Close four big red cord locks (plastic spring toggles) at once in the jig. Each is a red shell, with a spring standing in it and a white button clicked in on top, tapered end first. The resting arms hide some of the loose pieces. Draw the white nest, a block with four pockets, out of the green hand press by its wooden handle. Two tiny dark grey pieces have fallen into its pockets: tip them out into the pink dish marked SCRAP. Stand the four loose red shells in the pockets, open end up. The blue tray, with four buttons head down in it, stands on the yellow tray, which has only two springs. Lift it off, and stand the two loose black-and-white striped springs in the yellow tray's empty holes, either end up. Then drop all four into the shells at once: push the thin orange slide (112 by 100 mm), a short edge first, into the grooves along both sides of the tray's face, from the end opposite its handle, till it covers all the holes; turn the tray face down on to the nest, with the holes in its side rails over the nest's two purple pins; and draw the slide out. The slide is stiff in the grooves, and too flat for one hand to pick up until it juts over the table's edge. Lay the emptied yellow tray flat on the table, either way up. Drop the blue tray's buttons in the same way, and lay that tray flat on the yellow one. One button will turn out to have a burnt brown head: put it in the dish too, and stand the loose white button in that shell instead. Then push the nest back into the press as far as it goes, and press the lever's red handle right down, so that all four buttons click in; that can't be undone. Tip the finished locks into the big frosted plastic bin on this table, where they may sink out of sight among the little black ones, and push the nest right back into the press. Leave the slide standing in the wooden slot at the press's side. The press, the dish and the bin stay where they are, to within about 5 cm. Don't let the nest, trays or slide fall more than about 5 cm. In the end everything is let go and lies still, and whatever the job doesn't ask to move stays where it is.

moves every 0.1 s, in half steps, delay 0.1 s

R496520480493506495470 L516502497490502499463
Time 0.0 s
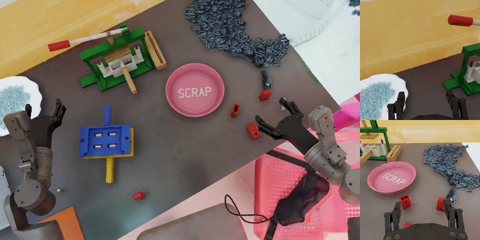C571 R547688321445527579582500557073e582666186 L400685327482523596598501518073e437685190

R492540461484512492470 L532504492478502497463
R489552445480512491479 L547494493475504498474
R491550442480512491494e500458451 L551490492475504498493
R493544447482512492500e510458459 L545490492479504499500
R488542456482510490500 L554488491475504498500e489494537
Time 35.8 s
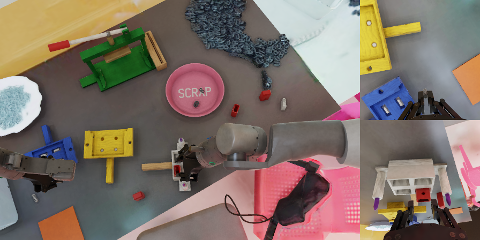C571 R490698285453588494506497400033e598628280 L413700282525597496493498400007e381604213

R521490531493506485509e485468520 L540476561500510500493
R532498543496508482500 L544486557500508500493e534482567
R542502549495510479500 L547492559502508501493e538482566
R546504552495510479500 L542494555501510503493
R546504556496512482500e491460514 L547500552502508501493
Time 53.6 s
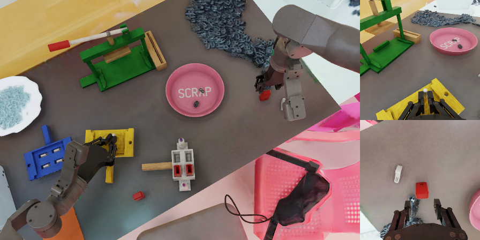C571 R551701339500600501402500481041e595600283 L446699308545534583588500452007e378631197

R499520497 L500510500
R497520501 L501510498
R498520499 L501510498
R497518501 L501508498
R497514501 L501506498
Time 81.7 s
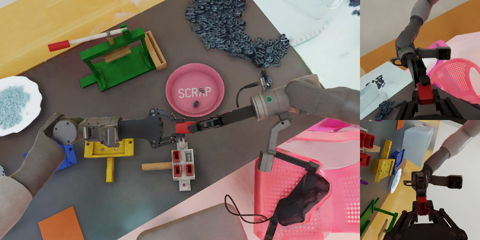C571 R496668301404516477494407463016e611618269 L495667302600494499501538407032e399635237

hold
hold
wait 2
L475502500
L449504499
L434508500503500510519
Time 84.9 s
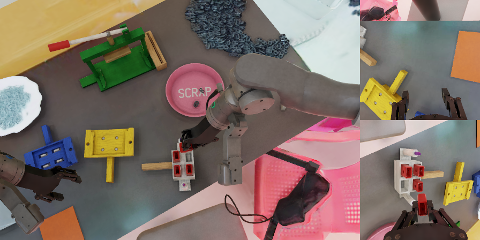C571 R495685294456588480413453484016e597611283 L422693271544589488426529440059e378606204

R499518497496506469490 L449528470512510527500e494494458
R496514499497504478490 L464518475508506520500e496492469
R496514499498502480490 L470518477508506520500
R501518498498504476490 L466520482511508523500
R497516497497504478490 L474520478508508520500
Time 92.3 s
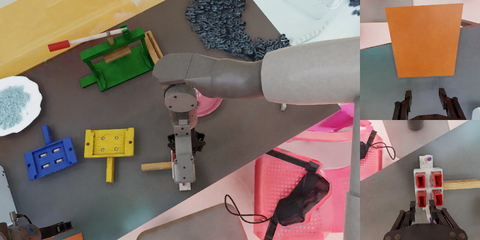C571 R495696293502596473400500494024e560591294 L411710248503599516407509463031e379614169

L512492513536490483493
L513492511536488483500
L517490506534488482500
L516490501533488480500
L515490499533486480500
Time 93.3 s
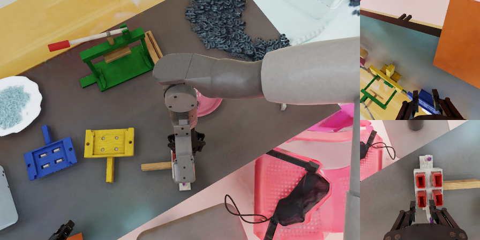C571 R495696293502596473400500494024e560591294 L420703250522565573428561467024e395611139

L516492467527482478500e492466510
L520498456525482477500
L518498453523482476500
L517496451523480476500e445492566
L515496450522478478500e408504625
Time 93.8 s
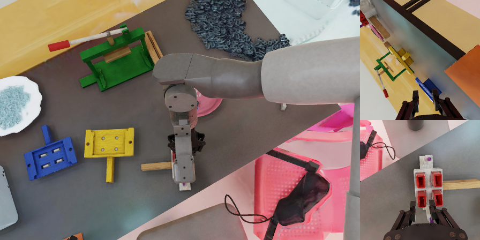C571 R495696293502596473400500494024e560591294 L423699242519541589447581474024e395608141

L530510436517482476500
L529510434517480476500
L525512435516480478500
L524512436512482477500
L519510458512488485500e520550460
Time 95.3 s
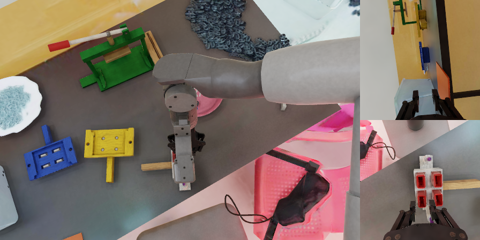C571 R495696293502596473400500494024e560591294 L426705212475503597496600496024e409635132

L485510488503490497500
L492508493503492497500e543504479
L491506497504494499500e550504477
L488508492503492499500
L487510494503492499500
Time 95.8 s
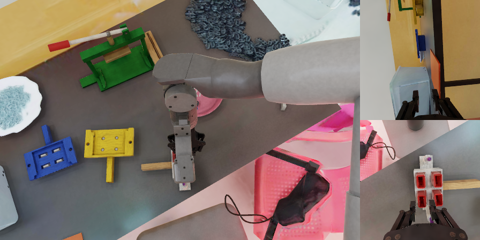C571 R495696293502596473400500494024e560591294 L424707210469502595500600498024e420635125

L491508495503494499500e541506487
L494504500e534504486
L491502497
L496500501
hold
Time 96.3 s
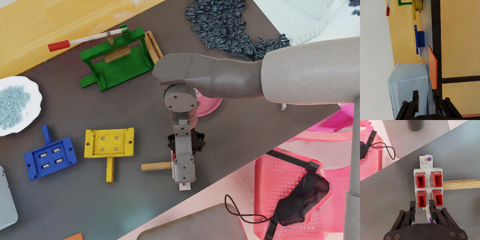C571 R495696293502596473400500494024e560591294 L424708209466501594501600499024e426636123

hold
L496516505
L494532511501498503500
L489532526e537538502
L488524534e538530500
L483512524
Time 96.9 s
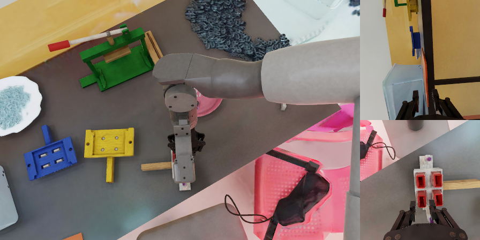C571 R495696293502596473400500494024e560591294 L423714213466501594500600499024e430640124

L486504521
L490500522
L490496524e522508499
L490496522e527508497
L487496514
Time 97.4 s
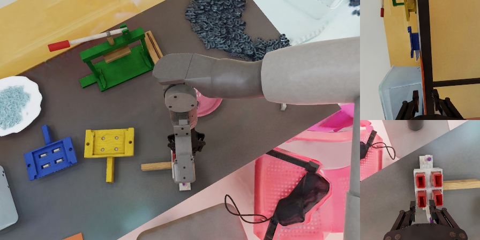C571 R495696293502596473400500494024e560591294 L421715218466501594500600499024e432642124

L492498510
L494498511
L493498514
L492496516e519508500
L494496513502500501475e520506498
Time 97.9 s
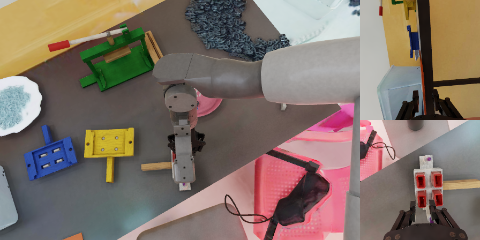C571 R495696293502596473400500494024e560591294 L420715221466501594500600499024e435643124

L492496504502498501475
L497498501502498501486
hold
hold
hold
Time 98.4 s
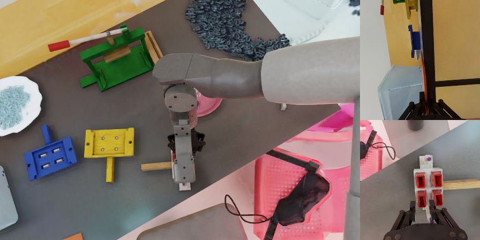C571 R495696293502596473400500494024e560592294 L419714221465500594500600500003e436643123

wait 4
R496496494490506503500 L501484504499502496498
R491490490482512504500 L501466511499504491498
R487488489475516506500 L504458525497508478498
R484486486472520507500 L506462538497512467498
R484484486470522507500 L510462544497514465498
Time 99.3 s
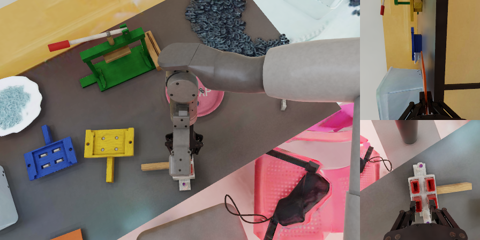C571 R492693290494590457400495505024e561594295 L420709226470507595515599497003e430636122

R484484486468520508500 L510462544495514465498
R484484486468520508500 L512462544495516465498
R484486486468522508500e501516503 L512460544495516465498
R484484486470522508500e501514503 L512462544495516465498
R488486487471520505500 L515460543495518465498
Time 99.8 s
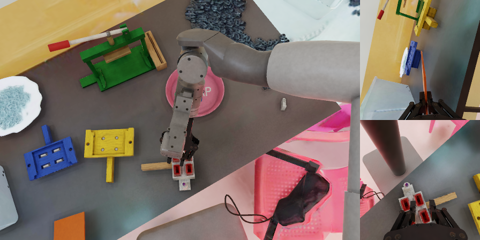C571 R486687285477573436404492525024e563600296 L422701237486519597545588489003e417626124

R486484485468520506500 L515460543495518466498
R484486484468520508500 L517460544495518466498
R486486485468520508500 L517460542495520466498
R486484485468520508500 L517460542495520466498e496480501
R484484484468520506500 L518462540492520468498e511492493
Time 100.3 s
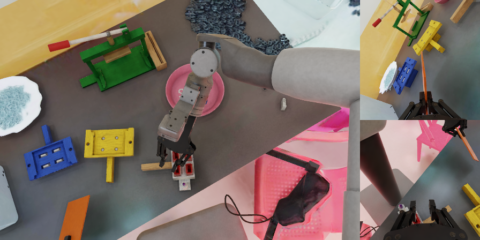C571 R482681281460550423410495544024e566607296 L426693247510527596568568474003e406617129

R484484484468520506500 L512456540494518468498
R484486484468520508500 L514456539493520470498
R484486484468522508500 L517460538492520470498e489508509
R485486482468520506500e515526494 L517460536492520470498e491518507
R485486482468520506500e515526494 L515456537493520472498
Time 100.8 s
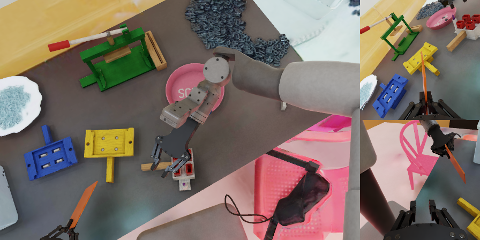C571 R477676277443525422420504560024e570615295 L430684256534529590580542457003e404618131

R485488482468520508500 L514458532491520471498
R485488482466520507500 L515462529488522473498e475524523
R483488481466520507500 L516464522486522474498e483534519
R483488481466520507500 L512458525488520473498
R483488481468520508500 L515460518486520474498
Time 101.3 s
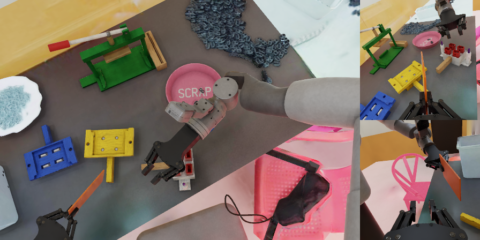C571 R472672274428498430431518570024e574623293 L434675262557526578578513439003e398622137

R483490481468518508500 L515466512483520475498e474520531
R485490482470518507500 L515468505481520476498e480522527
R486492485470516507500e519542481 L514466503479518476498
R493496489482508504500e515532486 L508478501488510485498
R498502495491504501500 L506484496491508490498
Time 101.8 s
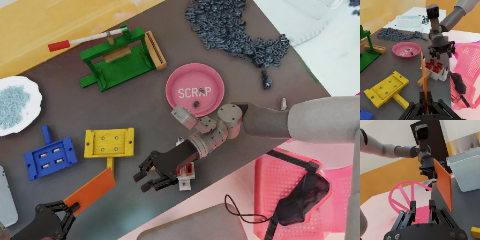C571 R468669271420480443439530574024e577630290 L438668263572525564568488428003e392624144

R499502497 L510484489486508487498
R499502497496502501500 L508484490487508489498
L506488494490506492498
R499500497497502501500 L505490493492506493498
R499498497496504501500 L506490489492506493498e502510501
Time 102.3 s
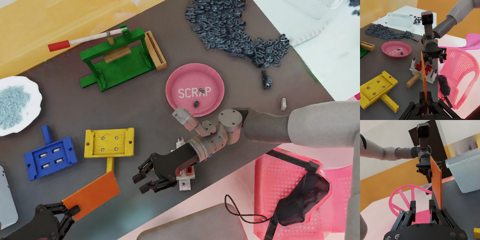C571 R468669270419477445441532574024e578632290 L439665260578525557562474426003e390623146

R499500497 L503492491491504495498e503510499
L502490494493502495498
L502492494495502496498
L503496497
hold
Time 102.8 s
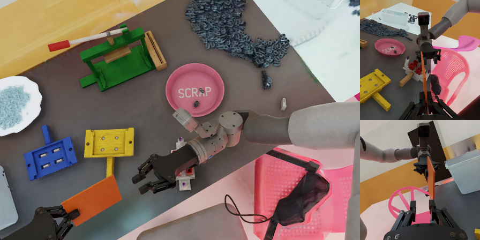C571 R467668270419476447442533574024e578633289 L440664258581525553559467426003e390624146

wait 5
R485506507
R467512516499500502500
R456506506
R456500493
R472496490
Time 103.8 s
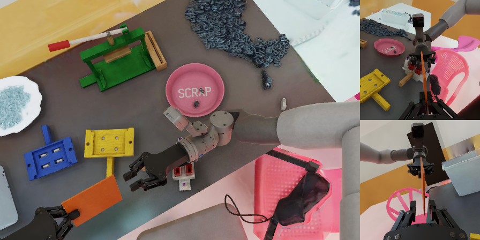C571 R461670271419475447442533574024e573635290 L440664258581525553558466426003e390624146

R479496488e491514497
R479494486e495514496
R480492485
R484494486
R487496489
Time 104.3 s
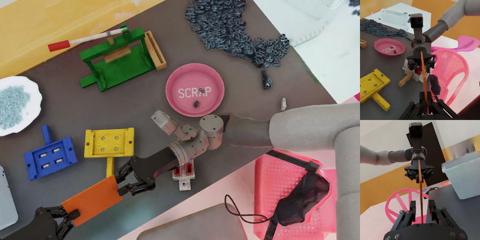C571 R455669269418475448442533574024e571637290 L440664258581525553558466426003e390624146

R493496491
R491496490
R489496490
R487494489
R492496493
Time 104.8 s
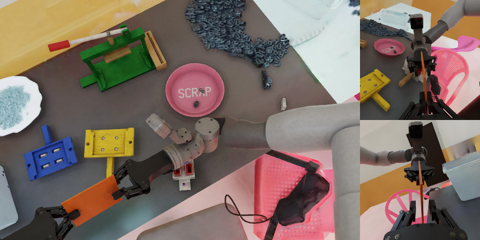C571 R453668267418475448442534574024e569637290 L440664258581525553558466426003e390624146

R497496497499498502477
R498498499499498502477
R498500499500500500486
hold
hold
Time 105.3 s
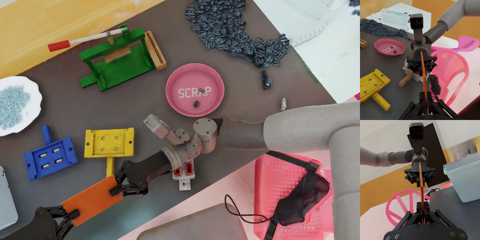C571 R452668266419474448442534574003e568638290 L440664258581525553559466426003e390624146

hold
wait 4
L501498498500500500516
L501498498500500500516
L500500500500500500513
hold
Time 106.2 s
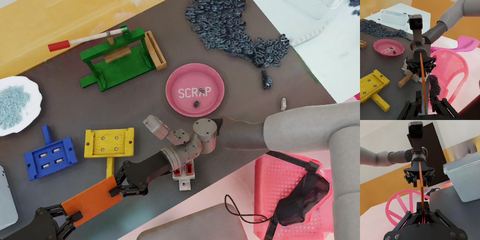C571 R452668266419475447442534574003e568638290 L440663258581524553558466426016e391624146

hold
L497502501
L497502501
L477496488
L456490474
L444488472501494498500
L446488473501490498500
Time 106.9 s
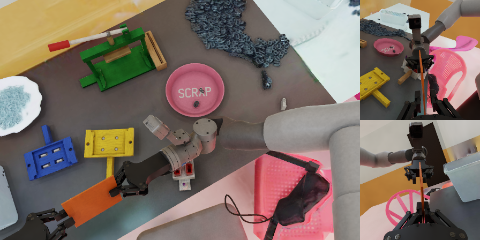C571 R452668266419475447441534574003e570637290 L434661254582523553558466426017e394626142

R526496515489504496498 L464498488503478492500
R553492531477508492498 L480504502503468486500
R543496523483506494498 L498504499499478489500
R544496520481506493498 L499506502499480491518e539522473
R555492525475506493498 L499508508498476487518e545526473
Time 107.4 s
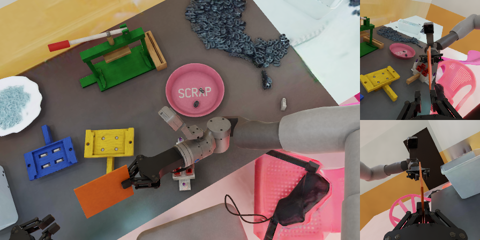C571 R460666271416471454446546571003e578636288 L429662253571517568569461439023e404629133

R556498528477508492498e562502473 L499508508498478487512
R555498523477508492498e564502469 L502510511496478486500
R562494528474508491498 L503514516493476485500
R555494525475506491498 L506514513492480487500
R555496523475506491498 L511518518489482488500e526520492
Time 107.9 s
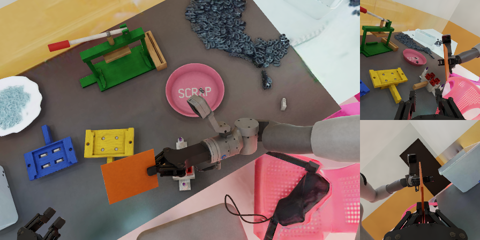C571 R475664279411469467455564562003e592634282 L428665257557513581575450456035e412633129

R564496524474508491498 L510524525484480484500e521522495
R556498522478508490498e553486463 L511516523488482485500
R555498517478506490498e552486461 L514524526484486490500
R563498520472506488498 L517532536475488491500
R555500517478506490498 L519526532479492493500
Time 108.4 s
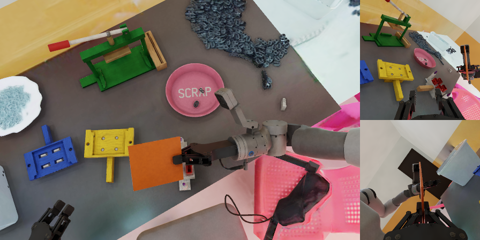C571 R490663285407471479464581547003e604629274 L430673263545522587574436478035e413637130

R557500513478504490498 L522526535479496499500
R564498516473504486498 L522538541472498501500
R554500515479504488498 L522526533478500503500
R554500510479504488498e537478456 L520524533478504507500
R563502507474504485498e540472446 L521532537473506512500
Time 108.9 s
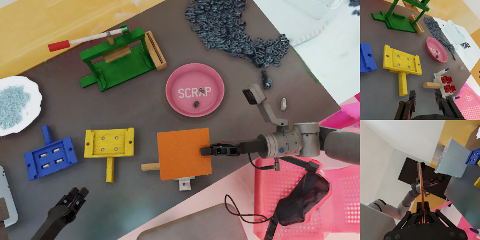C571 R503663288404477486474592530003e614621264 L435681272542541581574433495035e402639140

R554506508481506487498 L515524531481506512500
R554508502481504487498 L514522528481506517500e447496566
R565510497474502483498 L513530530476506521500e438488588
R553508499480504485498 L512518527485508518500
R551508494482504483498 L508516526486508521500
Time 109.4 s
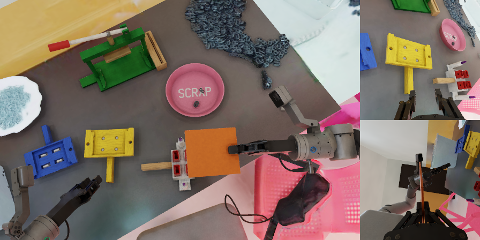C571 R518665289401488493488599512003e621614253 L438689278538562569583445503035e388640158

R553512487481502481498 L509522524482506521500
R548512489485502482498 L509510524489506519500
R528506493491500489498 L512512527488506521500
R515504494496500494498 L510520527484508528500
R508502496 L513506524492506518500
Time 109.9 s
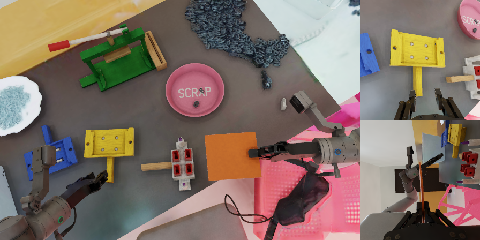C571 R528667286400499495499600500003e624609246 L439696282526580555593465507035e387649174

R503502497 L510504520494506517500
R501502496 L503514516490506522500
L509510518491506520500
L507506515493504521500
L504508512495504521500e495490557
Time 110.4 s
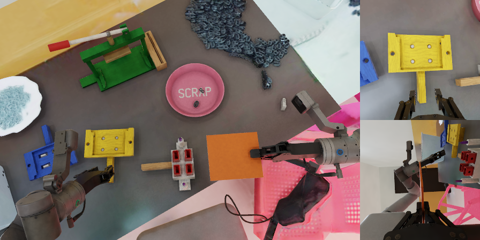C571 R528667286400500495500600500003e624608245 L440699286513587547598482506035e390656189

L507508511493506521500e490480558
L499506508495504515500
L501502509499502508500
L498502506499500508500e488478521
L501502504497502508500e485470526
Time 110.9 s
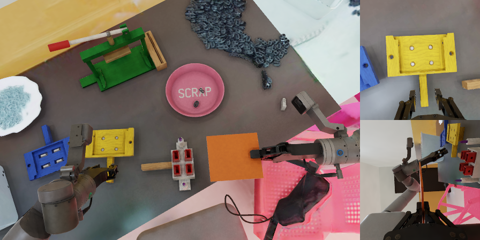C571 R528667286400500495500600500003e624608245 L441701287504590544600494504035e389654199

L496500505499502508500
L496500505499500508500
L501502504497502508500e491478525
L503500503e489476519
L496496505
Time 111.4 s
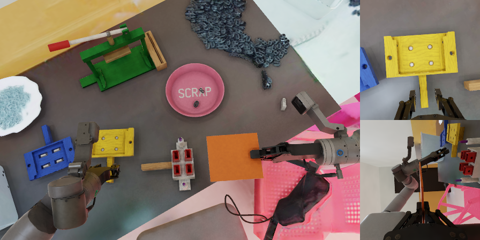C571 R528667286400500495500600500003e624608245 L441702287500591542600500502035e388650204

hold
hold
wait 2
L498516506
L499528510
L501526504
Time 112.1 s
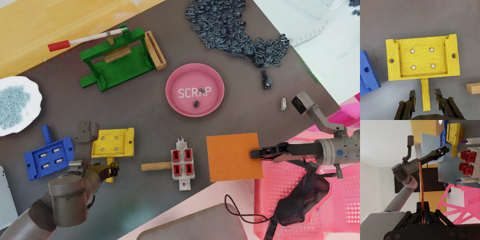C571 R528667286400500495500600500003e624608245 L441703289499591542600500502035e387649205

L503522503e493484508
L502522505e490478509
L495520507
L496516505
L499514504
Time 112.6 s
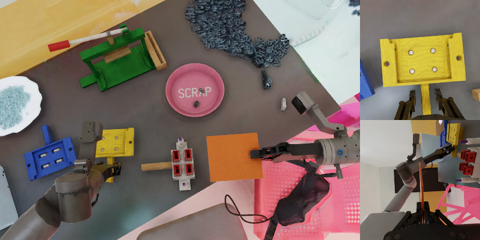C571 R528667286400500495500600500003e624608245 L441708290499591542600500502035e387647206

L501516503
L501516503e495488507
L501516503e495486509
L497506503502500501465
L497502501502500501465
